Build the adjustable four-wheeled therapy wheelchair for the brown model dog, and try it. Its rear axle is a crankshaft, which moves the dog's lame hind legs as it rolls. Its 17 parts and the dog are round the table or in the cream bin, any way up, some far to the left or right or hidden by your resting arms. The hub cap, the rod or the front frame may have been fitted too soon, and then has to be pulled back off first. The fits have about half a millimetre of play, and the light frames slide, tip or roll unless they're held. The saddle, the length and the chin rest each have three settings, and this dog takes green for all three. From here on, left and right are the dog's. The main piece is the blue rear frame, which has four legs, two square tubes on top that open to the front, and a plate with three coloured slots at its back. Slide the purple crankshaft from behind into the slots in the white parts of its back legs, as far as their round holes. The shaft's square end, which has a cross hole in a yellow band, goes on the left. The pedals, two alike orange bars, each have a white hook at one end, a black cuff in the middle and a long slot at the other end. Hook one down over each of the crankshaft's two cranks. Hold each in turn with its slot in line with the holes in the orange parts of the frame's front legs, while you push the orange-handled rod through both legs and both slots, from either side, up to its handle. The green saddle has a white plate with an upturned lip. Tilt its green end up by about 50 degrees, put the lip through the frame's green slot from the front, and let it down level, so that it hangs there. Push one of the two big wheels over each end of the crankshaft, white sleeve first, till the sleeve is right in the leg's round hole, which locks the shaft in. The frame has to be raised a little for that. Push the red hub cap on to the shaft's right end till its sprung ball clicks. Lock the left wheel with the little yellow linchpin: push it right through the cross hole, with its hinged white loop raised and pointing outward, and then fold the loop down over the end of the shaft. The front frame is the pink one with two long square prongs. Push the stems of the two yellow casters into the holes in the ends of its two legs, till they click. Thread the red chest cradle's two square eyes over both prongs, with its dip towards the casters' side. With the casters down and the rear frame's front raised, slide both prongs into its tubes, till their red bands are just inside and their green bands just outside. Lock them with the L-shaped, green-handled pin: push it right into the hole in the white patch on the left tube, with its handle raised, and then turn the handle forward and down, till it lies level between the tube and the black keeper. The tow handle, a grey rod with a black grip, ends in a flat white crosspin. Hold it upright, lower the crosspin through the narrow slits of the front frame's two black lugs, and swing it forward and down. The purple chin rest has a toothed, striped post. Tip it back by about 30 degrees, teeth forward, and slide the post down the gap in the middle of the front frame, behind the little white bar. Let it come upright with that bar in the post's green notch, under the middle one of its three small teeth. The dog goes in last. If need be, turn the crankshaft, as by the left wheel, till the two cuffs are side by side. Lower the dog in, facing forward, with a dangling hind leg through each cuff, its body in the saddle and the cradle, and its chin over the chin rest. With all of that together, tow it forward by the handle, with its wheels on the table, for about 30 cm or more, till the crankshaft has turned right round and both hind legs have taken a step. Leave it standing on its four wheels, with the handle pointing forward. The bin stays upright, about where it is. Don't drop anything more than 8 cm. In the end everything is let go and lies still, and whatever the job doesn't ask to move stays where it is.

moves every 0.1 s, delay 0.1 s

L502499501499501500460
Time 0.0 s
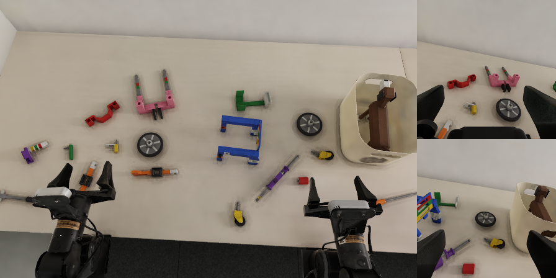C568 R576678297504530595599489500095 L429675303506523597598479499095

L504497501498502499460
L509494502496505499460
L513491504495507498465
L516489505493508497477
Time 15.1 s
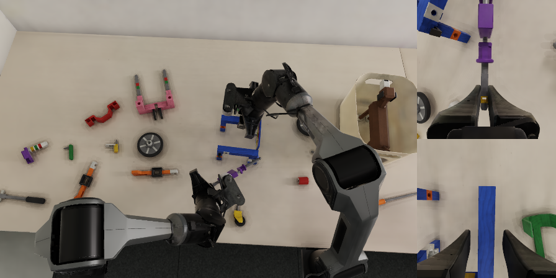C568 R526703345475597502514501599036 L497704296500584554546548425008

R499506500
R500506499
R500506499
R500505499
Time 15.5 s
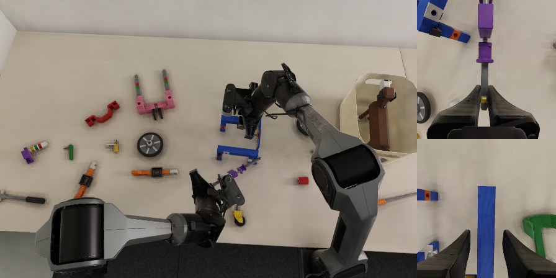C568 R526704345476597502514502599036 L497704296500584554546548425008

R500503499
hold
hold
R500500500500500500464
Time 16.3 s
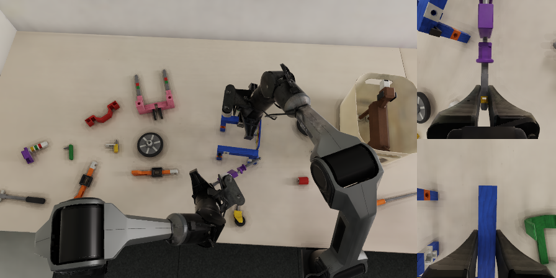C568 R526704345476597502514502599018 L497704296500584554546548425008

R500500500500500500483
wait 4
R500498500
R500496500
R500492500
R500488500
R500483502
R500477504502501501490
R501475506504502501490
R501474508506502501490
R501469513509503501490
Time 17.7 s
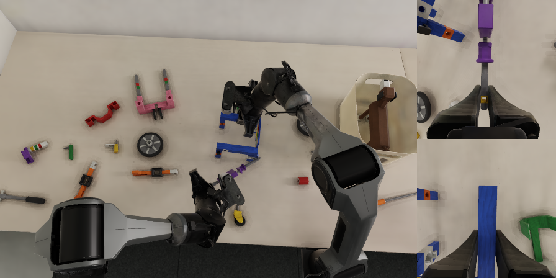C568 R526700346475597504515500599018 L497704296500584554546548425008

R502464517511503501490
R504453522515505501490
R504443526518506502490
R506431530522508503490
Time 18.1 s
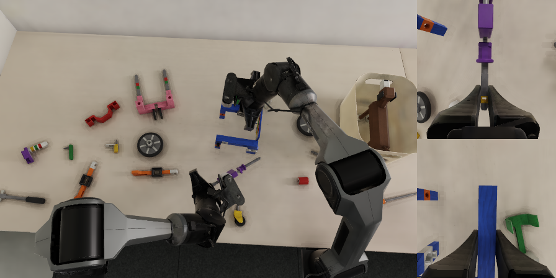C568 R526690351474596515518490598018 L497704296500584554546548425008

R507422532525509505490
R509416529526511506490
R510413526527512507490
R509411521525514509490
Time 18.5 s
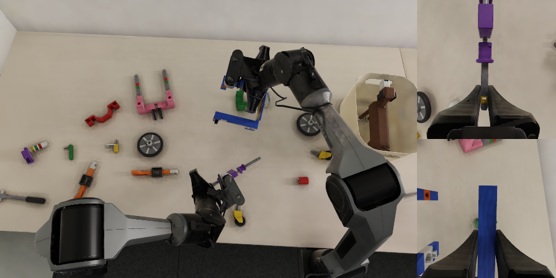C568 R527668360473588540527467591018 L497704296500584554546548425008

R507410517524515512490
R494428507513520520490
R480447498503523527490
R467481490489525530490
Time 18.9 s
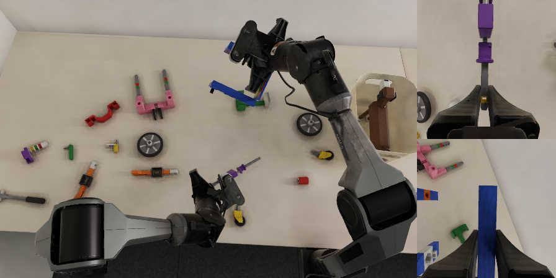C568 R525648364469576558550461577018 L497704296500584554546548425008

R459505485481524530490
R457523480474524527490
R456535478470524525490
R458544473466524521490
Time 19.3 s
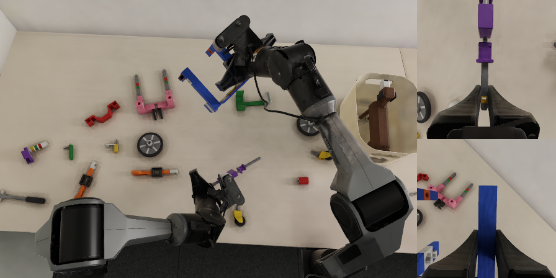C568 R510655357461578549576498565018 L497704296500584554546548425008

R460548469464525519490
R464551465464525514490
R467553463465526510490
R478557464470522502490
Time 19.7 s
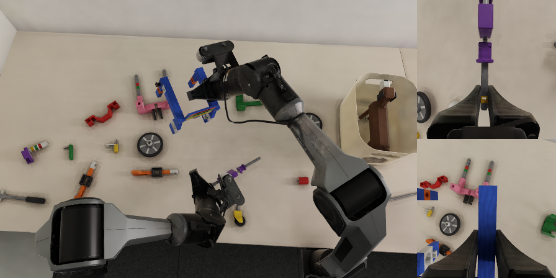C568 R496672345458586528588532535018 L497704296500584554546548425008

R488561466474519496490
R513554483489502486490
R534547500503487478490
R546535513512476475490
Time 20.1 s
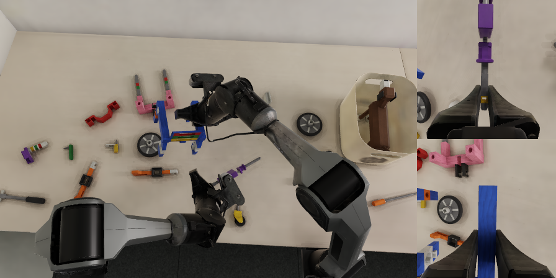C568 R496692335469594513594528522018 L497704296500584554546548425008

R549527519515471475490
R534520518512479483490
R520516514508488490490
R509511510505496496490
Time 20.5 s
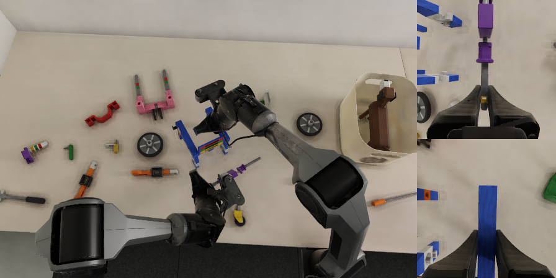C568 R509701339486598517588504548018 L497704296500584554546548425008

R504507507503499499490
R503501507
R503498506
R503497506
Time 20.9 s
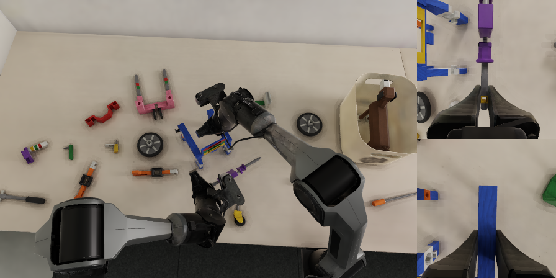C568 R510704339487598517587503548018 L497704296500584554546548425008

R503497506
R503497505
R503497505
R503497505
R502497503
R501498502
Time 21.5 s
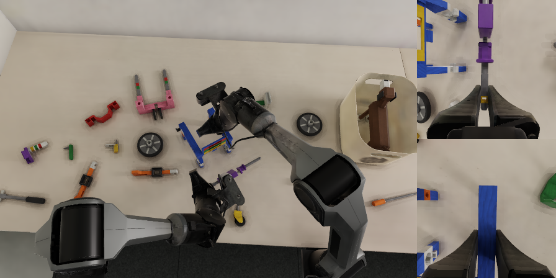C568 R511704340487597518588502548018 L497704296500584554546548425008

R500498501
R499498501
R499498501
R499498501
R499498500
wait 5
R500501501
R500504501
R500505501
R500506500
R501508499
